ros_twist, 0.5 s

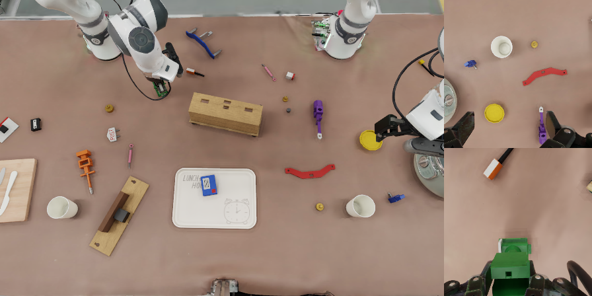R 253 -254 107, -22 -12 -97, 86 43 -25, 41. L 598 446 380, 4 1 -100, -16 -99 -2, 84. Camera 852 20 1050, -33 -2 -94, -1 100 -2

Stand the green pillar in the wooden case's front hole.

right_twist: {linear: {x: 0.069, y: 0.172, z: 0.153}, angular: {x: 0.01, y: -0.17, z: -0.44}}
right_gripper: {position: 0.002}
left_twist: {linear: {x: 0.000, y: 0.000, z: 0.000}, angular: {x: 0.00, y: 0.00, z: 0.00}}
left_gripper: {position: 0.084}
